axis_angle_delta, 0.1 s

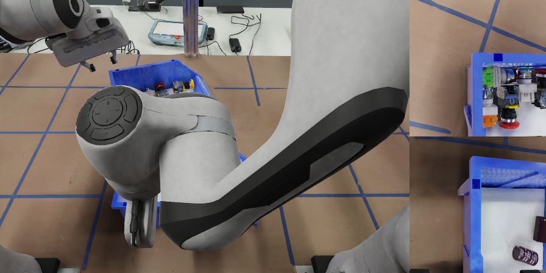R 119 65 212, 24 -1 -97, 97 1 24, 54. L 559 258 210, 7 -20 -98, 31 -93 21, 54. Camera -153 -21 676, 67 -3 -74, -2 -100 2

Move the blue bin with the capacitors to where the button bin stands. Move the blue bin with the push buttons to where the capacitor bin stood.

right position: 0.5 0.8 -2.8; rotation: 0.87 0.41 0.27 0.3; gripper: 5.4
left position: 0.4 -0.3 -2.8; rotation: 0.95 0.32 0.01 1.4; gripper: 5.5
